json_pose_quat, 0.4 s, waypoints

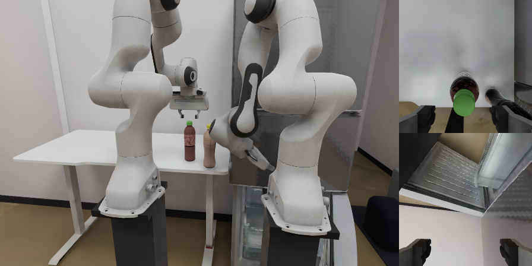R 266 -207 525, 9 -82 -56, 99 15 -6, 78. L 516 168 659, 0 0 -100, -1 -100 0, 62. Camera -703 -60 937, 95 14 -28, 14 -99 0
{"right": {"position": [0.266, -0.207, 0.525], "rotation": [0.338, 0.564, 0.679, -0.326], "gripper": 0.078}, "left": {"position": [0.516, 0.168, 0.659], "rotation": [0.001, 1.000, -0.003, 0.000], "gripper": 0.062}}

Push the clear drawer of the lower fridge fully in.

{"right": {"position": [0.281, -0.196, 0.389], "rotation": [0.361, 0.305, 0.812, -0.343]}, "left": {"rotation": [0.002, 1.000, -0.003, 0.001], "gripper": 0.063}}
